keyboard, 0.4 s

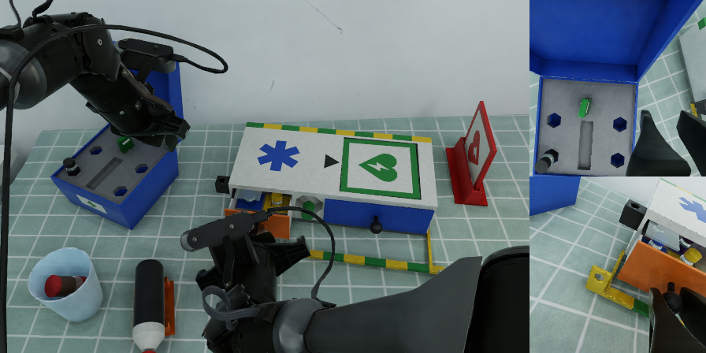R -37 515 348, 1 47 88, 94 -30 15, 18. L -167 431 461, 17 92 34, 91 -1 -43, 29. Camera 557, -3 75 66, 100 4 0

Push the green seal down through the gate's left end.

R> d3 w16 x18 L> a34 w15 i1 e2
